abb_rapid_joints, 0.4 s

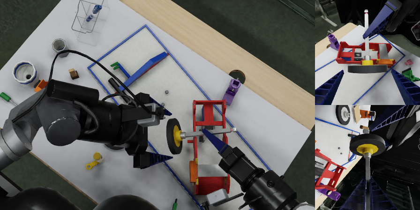R joints -24 -37 39 -83 57 -42 -111, 358 17 198, 14 94 -30, -16 32 93, 9. L joints 11 29 -10 -123 60 54 131, 307 85 182, 45 -69 -56, -80 -60 9, 102. Camera 146 -2 1197, 19 14 -97, 59 -81 0
T_ROB_R: MoveAbsJ [-24.2,-37.2,39.1,-82.9,56.9,-42.0,-110.5], vmax, fine, tool0;
T_ROB_R: g_MoveTo 9.3;
T_ROB_L: MoveAbsJ [10.6,28.6,-10.4,-122.6,59.5,53.6,130.8], vmax, fine, tool0;
T_ROB_L: g_MoveTo 102.1;

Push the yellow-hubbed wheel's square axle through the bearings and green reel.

T_ROB_R: g_MoveTo 0.0;
T_ROB_L: MoveAbsJ [9.4,27.3,-11.6,-120.9,58.2,53.2,130.7], vmax, fine, tool0;
T_ROB_L: g_MoveTo 103.2;
